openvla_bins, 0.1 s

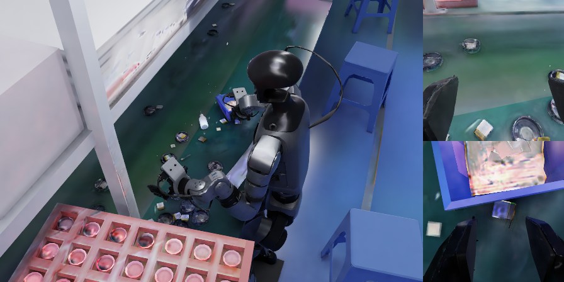R 105 -93 1521, -13 22 97, 98 -15 16, 43. L -158 112 1191, -76 -17 63, 58 -62 53, 80. Camera 1047, 0 -71 -70

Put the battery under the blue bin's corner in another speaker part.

129 128 128 128 128 128 135 128 128 128 128 128 128 255
